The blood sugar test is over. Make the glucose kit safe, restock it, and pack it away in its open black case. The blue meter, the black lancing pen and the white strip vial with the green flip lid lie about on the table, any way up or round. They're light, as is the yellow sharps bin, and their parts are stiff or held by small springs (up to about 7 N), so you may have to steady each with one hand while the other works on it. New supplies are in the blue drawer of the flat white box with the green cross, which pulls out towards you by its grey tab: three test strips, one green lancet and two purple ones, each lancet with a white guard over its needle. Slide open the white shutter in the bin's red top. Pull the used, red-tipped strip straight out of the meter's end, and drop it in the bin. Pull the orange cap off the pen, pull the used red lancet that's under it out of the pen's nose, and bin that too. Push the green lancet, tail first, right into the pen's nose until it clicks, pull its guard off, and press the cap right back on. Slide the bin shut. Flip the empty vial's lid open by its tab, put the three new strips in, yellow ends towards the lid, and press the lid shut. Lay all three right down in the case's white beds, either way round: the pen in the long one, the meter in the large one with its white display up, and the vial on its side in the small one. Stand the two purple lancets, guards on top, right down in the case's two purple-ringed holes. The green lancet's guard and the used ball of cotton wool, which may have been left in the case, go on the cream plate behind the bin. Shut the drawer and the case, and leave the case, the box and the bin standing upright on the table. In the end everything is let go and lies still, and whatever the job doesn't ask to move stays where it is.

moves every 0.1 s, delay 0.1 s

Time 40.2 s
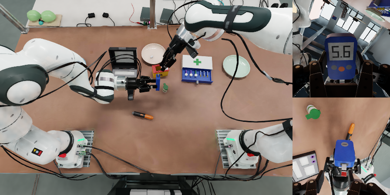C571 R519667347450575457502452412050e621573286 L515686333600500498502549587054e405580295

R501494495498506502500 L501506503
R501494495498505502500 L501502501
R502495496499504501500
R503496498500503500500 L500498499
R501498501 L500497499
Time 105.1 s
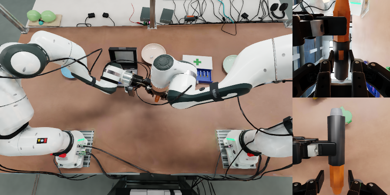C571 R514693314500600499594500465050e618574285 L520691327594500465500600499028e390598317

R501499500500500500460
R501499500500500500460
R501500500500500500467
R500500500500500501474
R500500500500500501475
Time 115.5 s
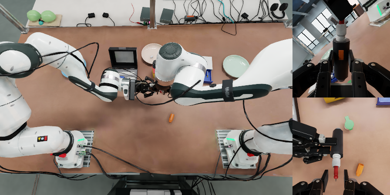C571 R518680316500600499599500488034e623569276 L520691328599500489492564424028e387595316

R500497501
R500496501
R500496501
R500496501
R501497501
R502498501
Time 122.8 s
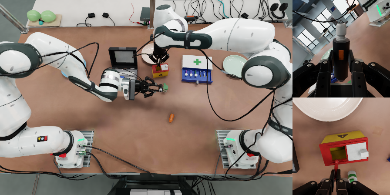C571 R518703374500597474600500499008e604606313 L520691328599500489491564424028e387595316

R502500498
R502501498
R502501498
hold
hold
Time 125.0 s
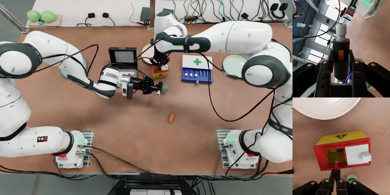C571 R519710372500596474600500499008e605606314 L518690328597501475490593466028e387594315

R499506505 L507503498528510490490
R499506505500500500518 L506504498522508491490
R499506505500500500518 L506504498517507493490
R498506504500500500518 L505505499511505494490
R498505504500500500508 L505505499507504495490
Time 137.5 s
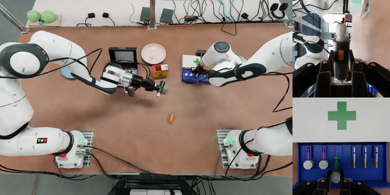C571 R586718360502599513599500486020e631571283 L520691327594500466498600495028e390597317

R467457415498504501490
R462459417499505501490
R458460421500505501490
R451461426500505501490
R445463430500506501490
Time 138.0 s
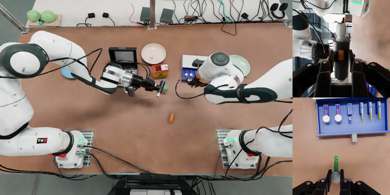C571 R571705329504599511598498481020e629564257 L520691327594500466498600495028e390597317

R436467436500506502490
R429470439499507503490
R420474445498507503490
R412476449496506504490
R403479455495506504490
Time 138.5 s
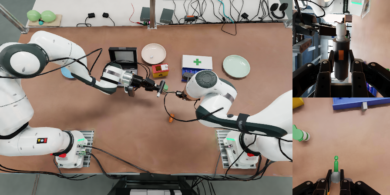C571 R548695307506599515596499472020e628564247 L520691327594500466498600495028e390597317

R397484459494505504490
R394491465493505504490
R393497470491505504490
R408501485489505504490
R423504497488504504490
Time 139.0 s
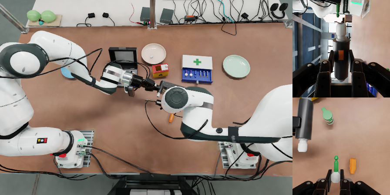C571 R520690296505598517594501467020e621566260 L520691327594500466498600495028e390597317

R448505509489503503490
R468504516491502503490
R479502512494501502490
R484499506496500502490
R484497501497499502490
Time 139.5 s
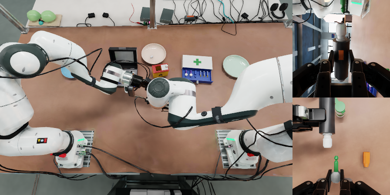C571 R514692300505599511593499464020e615570273 L520691327594500466498600495028e390597317

R484496499497498503490
R484496499497498503490
R484496499497498503490
R485497499496498502490
R488499498496498502490
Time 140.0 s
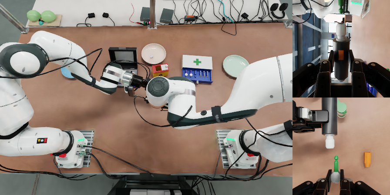C571 R511691301503599511593501464020e615571275 L520691327594500466498600495028e390597317

R492502498497499501490
R497503498
R500502499
hold
R503498501
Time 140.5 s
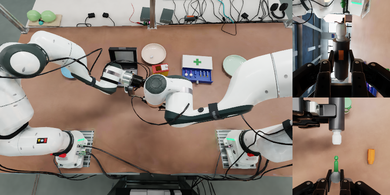C571 R509692300503600507594500465020e614572277 L520691327594500466498600495028e390597317

R503498501
R503498501
R503498501
R503498501
R502498501
R502498501
R502498501
R502498501
R502498501
R502499501
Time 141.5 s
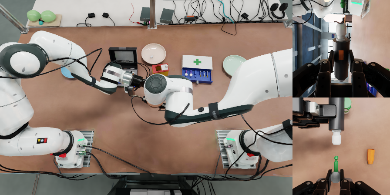C571 R509691300503600508594500465020e614572277 L520691327594500466498600495028e390597317

hold
hold
R502502500
R502502499
R501502500
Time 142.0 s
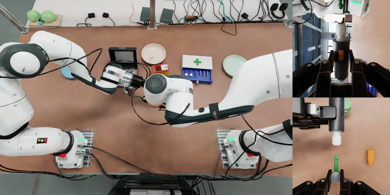C571 R509691300503600508594500465020e614571276 L520691327594500466498600495028e390597317

R501501500
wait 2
R500500503
R500501506499499500490
R501501507
R501502508
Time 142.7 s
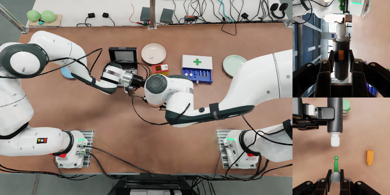C571 R510691302503600508594500465020e615571276 L520691327594500466498600495028e390597317

R500502506
R499502503
R498502501
R498502500
R498502500
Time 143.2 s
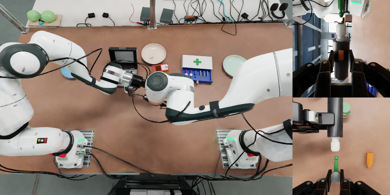C571 R511691303503600508594500465020e615571277 L520691327594500466498600495028e390597317

R498502500
R497502499
R497501499
R497501498
R497501498
R497501498
R497501498
R497501498
R497501499
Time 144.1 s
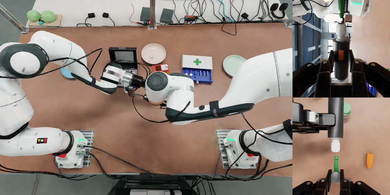C571 R511691303503600508594500466020e615571277 L520691327594500466498600495028e390597317

R498501499
hold
hold
hold
hold
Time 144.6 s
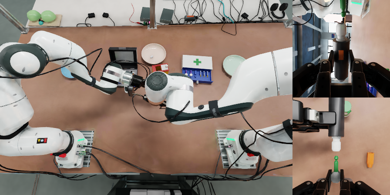C571 R510692303503600507594500466020e615572278 L520691327594500466498600495028e390597317

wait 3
R503499503499500500490
R505499505499501501490
R506499507
R506499508
R506499508
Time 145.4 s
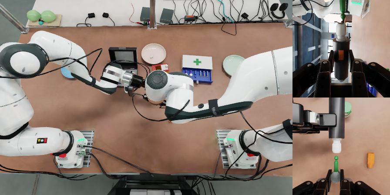C571 R511692305503600507594500465020e615572278 L520691327594500466498600495028e390597317

R506499508
R505499505
R504499503
R504499501
R503499500
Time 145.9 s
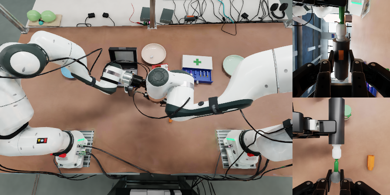C571 R511692306503600507594500465020e615572278 L520691327594500466498600495028e390597317

R503499500
R503499500
R504499501
R504499500
R504499500
R504499499
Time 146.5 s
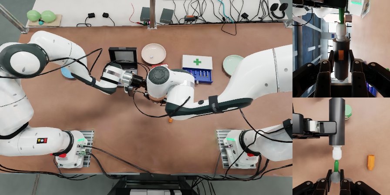C571 R511692307502600506594500465020e615572278 L520691327594500466498600495028e390597317

R503498498
R503498498
R502498499
R502498500
R501498501
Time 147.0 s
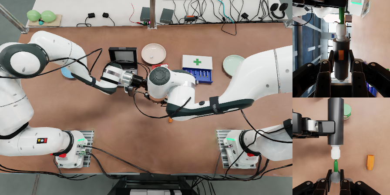C571 R512692306502600506594500465020e616571278 L520691327594500466498600495028e390597317

hold
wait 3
R501501503
R503501507
R504501511501500499490 L499500496500501500490
R505502513 L497500492500503500490
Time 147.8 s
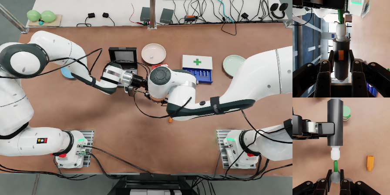C571 R512691307502600507594501465020e616571277 L520691327594500466498600495028e390597317

R506502515503500498490 L495500486500505500490
R507502518504499498490 L492500479499507500490
R508502521505499497490 L490499474499509500490
R509502525506499497490 L488499470499510500490
R509502524506499497490 L489500472499509501490
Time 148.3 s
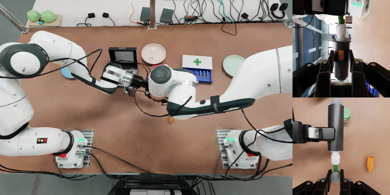C571 R513691308502600507594501465020e616571277 L520690326593499464499600496028e390597317

R509502524506499497490 L489501474498508501490
R510502525506500497490 L489501475498508501490
R510502525506500497490 L489501476498508501490
R508502520504500498490 L492501484498505501490
R506502514503500498490 L496502493498502501490
R504502510501500499490 L498502499498499501490
R503502506500500499490 L501503506498496502490
R503502506 L501503506498497502490
R502502504 L501503505499497501490
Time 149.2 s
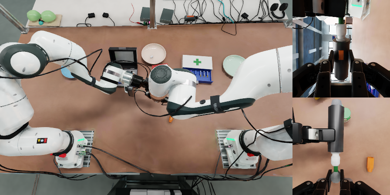C571 R513691309502600507593501464020e616571278 L520690327594499465499600496028e390597317

R501501502 L500502502
R501501502 L500502502
R501501502 L500502502
R501501502 L500502502
R501501502 L500502501
R500501501 L500502500
hold
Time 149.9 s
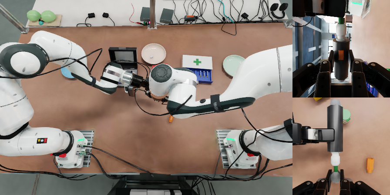C571 R513691309502600507594501465020e617571278 L520691327594499466499600495028e390597317

hold
hold
hold
hold
hold
hold
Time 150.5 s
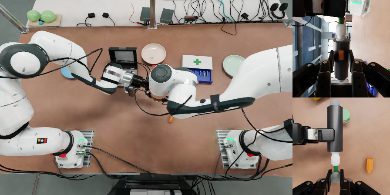C571 R514692309502600507594500465020e616571278 L520691327594500466499600495028e390597317

hold
hold
hold
hold
hold
hold
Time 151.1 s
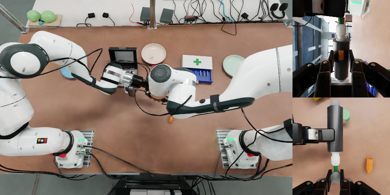C571 R513692309503600507594500465020e616571278 L520691327594500466499600495028e390597317

hold
hold
hold
hold
hold
